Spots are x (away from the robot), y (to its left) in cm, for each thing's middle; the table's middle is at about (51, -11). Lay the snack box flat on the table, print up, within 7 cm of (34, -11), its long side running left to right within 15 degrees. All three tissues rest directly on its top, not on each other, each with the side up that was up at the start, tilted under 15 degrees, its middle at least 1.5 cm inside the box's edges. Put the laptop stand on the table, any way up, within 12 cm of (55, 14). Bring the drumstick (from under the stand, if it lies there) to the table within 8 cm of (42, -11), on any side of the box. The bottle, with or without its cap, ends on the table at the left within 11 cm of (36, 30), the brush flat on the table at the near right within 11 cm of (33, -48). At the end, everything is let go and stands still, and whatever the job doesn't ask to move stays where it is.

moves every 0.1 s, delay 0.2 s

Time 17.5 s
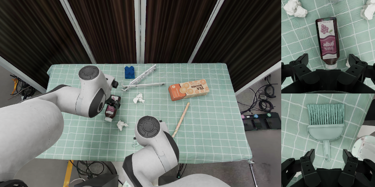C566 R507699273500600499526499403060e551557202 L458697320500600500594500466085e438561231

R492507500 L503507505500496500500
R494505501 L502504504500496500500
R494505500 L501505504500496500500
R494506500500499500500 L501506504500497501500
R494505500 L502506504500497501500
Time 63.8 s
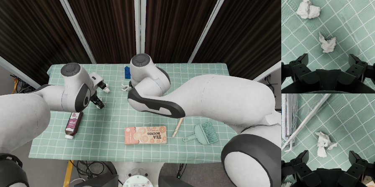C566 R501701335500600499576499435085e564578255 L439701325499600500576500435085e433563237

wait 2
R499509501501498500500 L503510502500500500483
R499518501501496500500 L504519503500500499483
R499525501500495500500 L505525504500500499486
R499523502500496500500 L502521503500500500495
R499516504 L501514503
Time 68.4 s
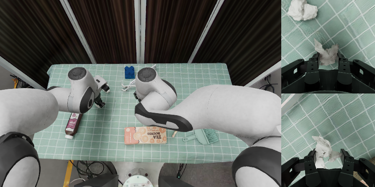C566 R509704318501600500581499442049e565570244 L440711327500600499576500435033e432567245

R515489470
R515490470
R515491470
R515492470
R515494470
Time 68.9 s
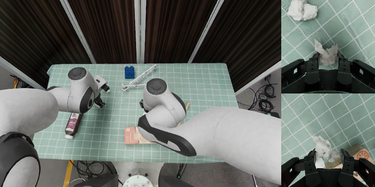C566 R517699303501600500581499442049e555562224 L440711327500600499576500435033e432567245

R515496470
R514496470
R515497470e484501459
R511498483e497500479
R508500485
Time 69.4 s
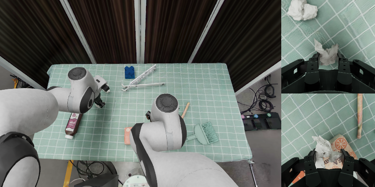C566 R525697289501600500581499442049e538559202 L440711327500600499576500435033e432567245

R507501485
R511501481
R506500488
R502504495
R502508497
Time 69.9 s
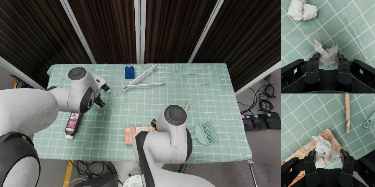C566 R528697282501600500582499442049e537560194 L440711327500600499576500435033e432567245

R503510497
R502509498
R501507499
R502507498
R502507498
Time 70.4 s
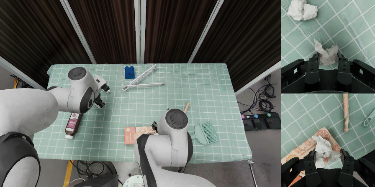C566 R529701280500600500582500442049e538559196 L440711327500600499576500435033e432567245

R501506498
R500503500
hold
hold
hold
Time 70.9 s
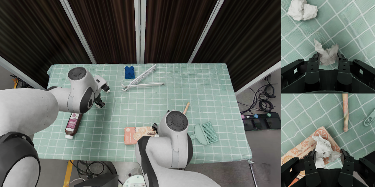C566 R529703280500600500582500442049e538559198 L440711327500600499576500435033e432567245

R500500501500500500525
R500500500500500500525
R500500500500500500524
R500500500500500500514
R500500500500500500505 L510496492
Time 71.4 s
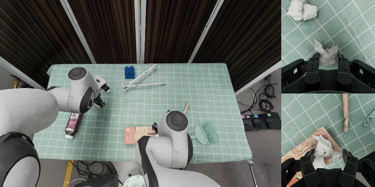C566 R529703280501600500582500442069e538559198 L440711327500600499576500435033e433567244

L520492485
R500488500 L528488478
R500475500 L528487478
R507471506 L526489479
R513478511500499500500 L526490479
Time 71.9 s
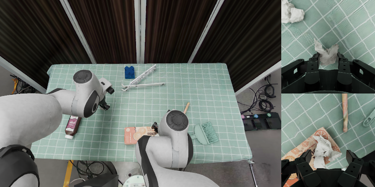C566 R530699280501600501581500442074e538559196 L450707320500600500576500435033e435564239

R523493517499498501500 L527489478
R525499520499497501500 L527489478
R522503520499497501500 L527489479
R521504520 L526489479
R520505518500498500500 L526490478
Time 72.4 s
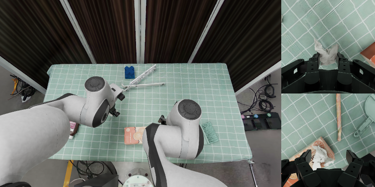C566 R540694288501600500583500445074e538560195 L464702310500600500576500435033e440561229

R519507517500497500500 L526491478
R518508516 L528494478
R517508516500498500500 L527495478
R516508515 L527496478
R514508513500498500500 L527496478
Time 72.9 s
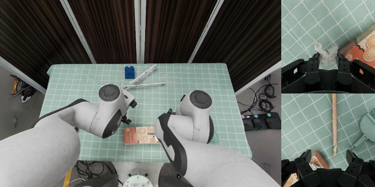C566 R551697297501600500585499448074e547558209 L480698298500600499576500435033e443558220

R513508512 L527497478
R513507512 L527497478
R511507511500499500500 L527497479
R510506510 L527497479
R506504506 L515498487
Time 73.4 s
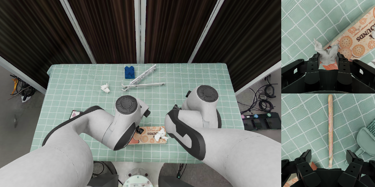C566 R557700303501600500587500450074e555558217 L493697289500600500576500435033e445558216

R505503504500499500500 L512499489
R504503504 L512500490
R504503505 L517501486
R504502504 L512501491
R502501502 L504505497
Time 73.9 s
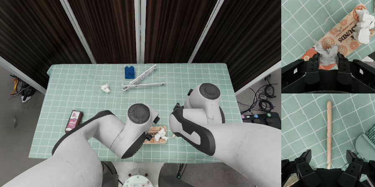C566 R560702305501600500587500451074e560559221 L503697281500600499576500435033e447558215

R501501501 L502509498
L503510497
R501501501 L503508498
R501501501 L502506499
R501501501 L502507498
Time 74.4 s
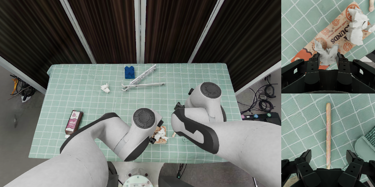C566 R560702306501600500587499451074e562560222 L504700280500600499576500435033e448559217

R501502501 L503507498
R501501501 L502505498
L501502499
hold
hold
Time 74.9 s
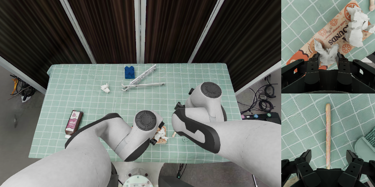C566 R561703306501600500587499451074e563560222 L505703279500600499576500435033e449559220

hold
L500500500500500500540
L499500500500500500540
L499500500500500500540
L499500500500500500531
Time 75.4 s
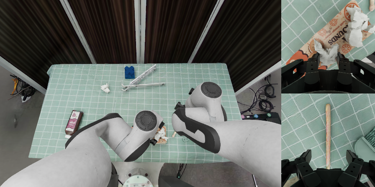C566 R561703306501600500587500451074e563560222 L506703279500600499576500435044e449559220

L499500500500500500523
L499500500500500500515
L500487500500500500506
L500475500
L494471507500497500500
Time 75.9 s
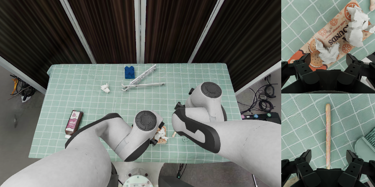C566 R561703306501600500587500451074e563560223 L505702279500600499576500435075e448559218

L488477514500494500500
L480492523499492500500
L478499526499492500500
L480502526500491500500
L481503527500491500500
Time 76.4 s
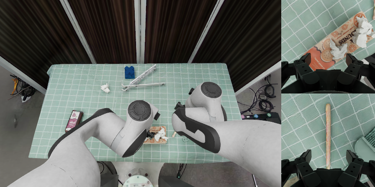C566 R561703306501600500587500451074e563560223 L498692288500600500583500444074e446558212

L480502527500491500500
L479503527500491500500
L480503526500491501500
L481503526500491501500
L481503527499491500500
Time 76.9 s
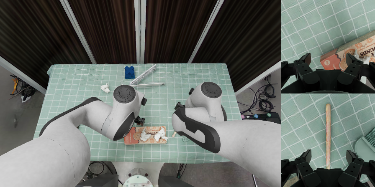C566 R561703306501600500587500451074e563560223 L487694302500600500592500461074e444559221

L479504527499491500500
L479504527500491500500
L480504526500491501500
L480504527500490500500
L479504527500490500500
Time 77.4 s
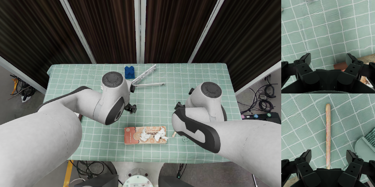C566 R561703306501600500587500451074e563560223 L476695316500600500597500477074e441561230

L479504527500491500500
L480504527500491501500
L481504527499491501500
L480504527499491500500
L479504527499491500500
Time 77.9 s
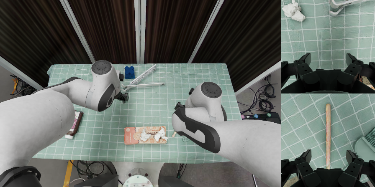C566 R561703306501600500587500451074e563560223 L465697330500600500600500495074e439565239

L479504527500491500500
L481504527500491500500
L480504527500491500500
L481504524499491501500
L484504521499493501500
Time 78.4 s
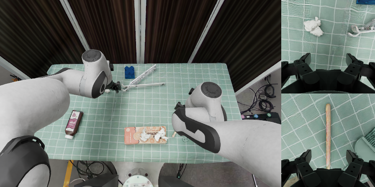C566 R561703306501600500587500451074e563560223 L455699342500600500599500510074e436569247

L489503516500495500500
L494501509500497500500
L494501507500497500500
L495501508499497500500
L493502509499497500500
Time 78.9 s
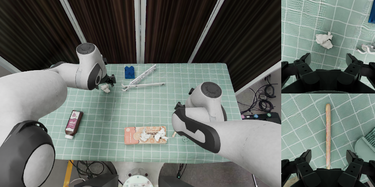C566 R561703306501600500587500451074e563560223 L449700349500600500598500519074e435572252

L495502507499497500500
L496501506
L496501506500498500500
L495502507
L496502506500498500500
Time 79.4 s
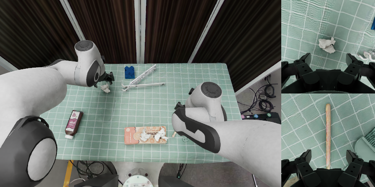C566 R561703306501600500587500451074e563560223 L446700353500600500597500523074e435574254

L499501503
hold
hold
hold
L500510501499499499489
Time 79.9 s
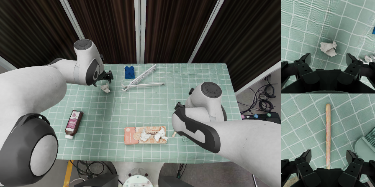C566 R561703306501600500587500451074e563560223 L446701354499600500597501525074e434575256

L499519502499499499489
L499526504500500500493
L499522504
L500515503
L499507502
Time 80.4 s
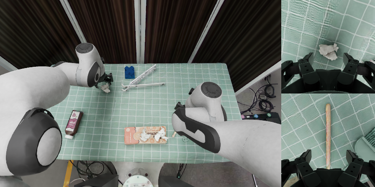C566 R561703306501600500587500451074e563560223 L446710355500600499597500525064e434578260

L499507502
L499508501
L500510501
L499509502
L499508502
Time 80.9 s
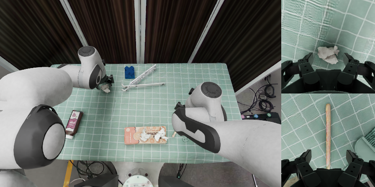C566 R561703306501600500587500451074e563560223 L445713355500600499597500525064e434580262

L500507501
L500508501
L500504501
L499501501
hold
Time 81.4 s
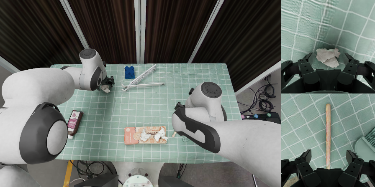C566 R561703306501600500587500451074e563560223 L445717355500600499597500525064e434582263

hold
hold
L500500501500500500464
L500500500500500500464
L500500500500500500467
L500500500500500500476
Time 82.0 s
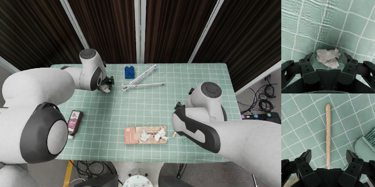C566 R561703306501600500587500451074e563560223 L445716355500600500597500525052e434582264

L500500500500500500485
L500500500500500500493
L500500500500500500493
L500500500500500500493
L500488500
L500476500
L500480499
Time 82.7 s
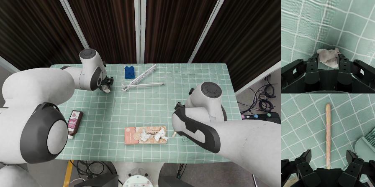C566 R561703306501600500587500451074e563560223 L445714356500600500597500525035e434581263

L501494498
L501507499
L501504501
L500498501
hold
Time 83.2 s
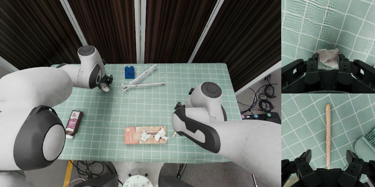C566 R561703306501600500587500451074e563560223 L445711356500600500597500525035e435579261

hold
L500502500
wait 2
L507498489500505500490
L514494479500511500490
L519490469500514500490
L517489469500514500490
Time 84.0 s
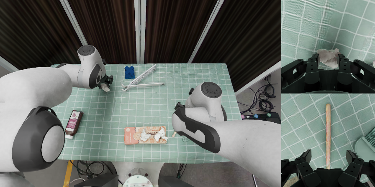C566 R561703306501600500587500451074e563560223 L448710352500600499598500517035e435577258

L516492470500514500490
L516492470501514500490
L517491470501514500490
L516490470500515500490
L517491470500515500490
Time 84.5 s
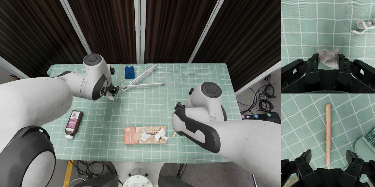C566 R561703306501600500587500451074e563560223 L458704335500600500599500488035e437568246

L517491470500514500490
L517491469501514500490
L517490470500514499490
L517491470500514499490
L517491470500514500490
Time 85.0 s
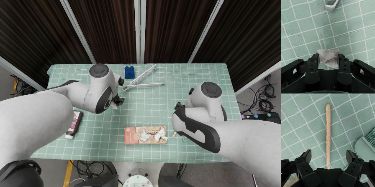C566 R561703306501600500587500451074e563560223 L467699320500600500592500461035e440562234

L517491470500514500490
L518491470500514500490
L517490470500514500490
L517490470500514500490
L517490469500514499490
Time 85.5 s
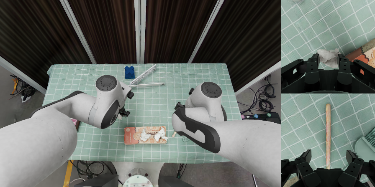C566 R561703306501600500587500451074e563560223 L476694305500600500578500438035e442559220

L516491470500514500490
L516491470500514500490
L518491470500515500490
L518492470500515499490
L516494469500514500490
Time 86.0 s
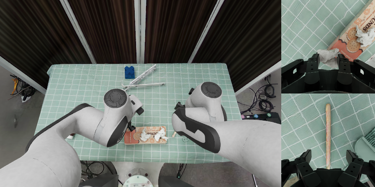C566 R561703306501600500587500451074e563560223 L485690291500600500561500421035e443557209

L510509480500508500490
L504520492
L500525500
L500514501
L501507500
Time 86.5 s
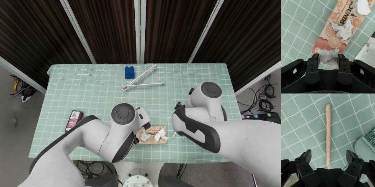C566 R561703306501600500587500451074e563560223 L489696282501600499550499413035e444557205

L499509500
L499513500
L499511501
L500507501
L500507500
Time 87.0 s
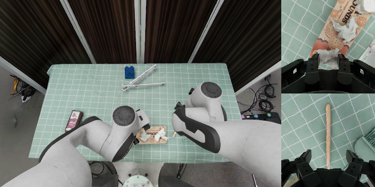C566 R561703306501600500587500451074e563560223 L489700282500600500550500413035e445557211

L500509500
L500509500
L500505501
hold
hold
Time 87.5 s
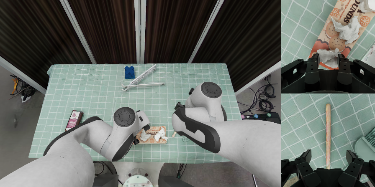C566 R561703306501600500587500451074e563560223 L489703283500600500550500413035e445558215

hold
hold
L500500500500501500525
L500500500500501500525
L500500500500500500524
L500500500500500500516
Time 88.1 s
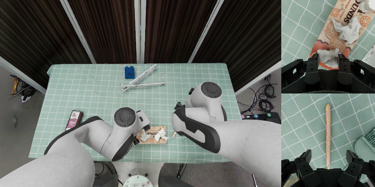C566 R561703306501600500587500451074e563560223 L489703283500600500550500413044e446558215

L500500500500500500508
hold
L500487500
L500475500
L501468507
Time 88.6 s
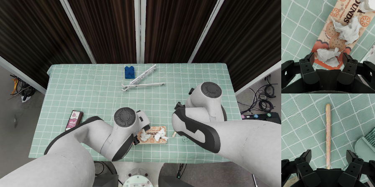C566 R561703306501600500587500451074e563560223 L489702283500600500550500413060e445558214

L502472513
L504487525499499500500
L505496532499498500500
L506502535
L506502535499498500500
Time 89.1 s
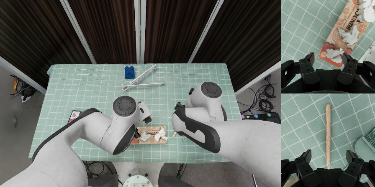C566 R561703306501600500587500451074e563560223 L491691292500600501551500414060e444558211

L505500534
L506500533500498500500
L506502533
L505502533500498501500
L506501534
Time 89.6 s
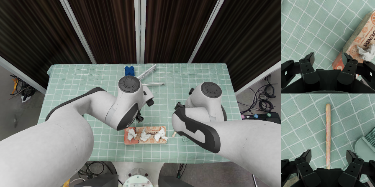C566 R561703306501600500587500451074e563560223 L494692309501600500554500416060e445561227

L506500535500498501500
L506500534499498500500
L505501534499498500500
L506501534500498500500
L506501534
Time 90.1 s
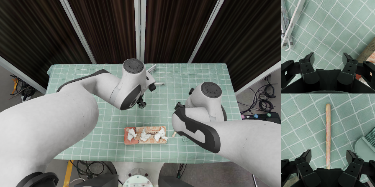C566 R561703306501600500587500451074e563560223 L497692329501600500557500418060e446567242

L506501533500498501500
L506501534
L506501534499498501500
L507501534
L506501534500498500500
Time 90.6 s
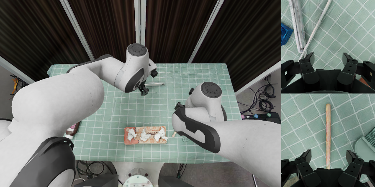C566 R561703306501600500587500451074e563560223 L499693345500600500560500420060e447574253

L506501534
L506501533500498501500
L507501534
L507500532499498501500
L505501527
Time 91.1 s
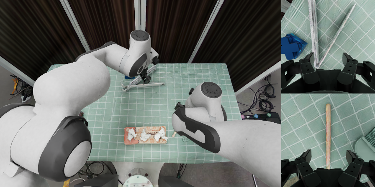C566 R561703306501600500587500451074e563560223 L503693364500600501563500422060e450585264

L503500521
L503500511
L503500509500499500500
L502500509
L502500511
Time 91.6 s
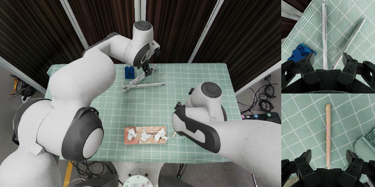C566 R561703306501600500587500451074e563560223 L504694371500600500564500423060e453593270

L502500508
L503500507
L502500507
L502500507
L502500507
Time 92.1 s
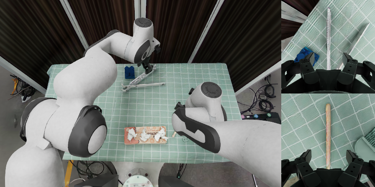C566 R561703306501600500587500451074e563560223 L505694376500600500565500424060e454597272

L502500504
hold
hold
hold
hold
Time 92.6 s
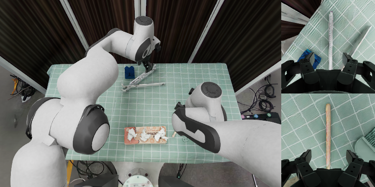C566 R561703306501600500587500451074e564560224 L505694378500600500565500424060e455600273

R500510500500499500486 L501510496500499500478
R500520500500499500486 L500521494500499500478
R499527500500500501490 L500529494500499500481
R500523501 L500526497501500500490
R501515503 L500518498
R500508502 L500509499
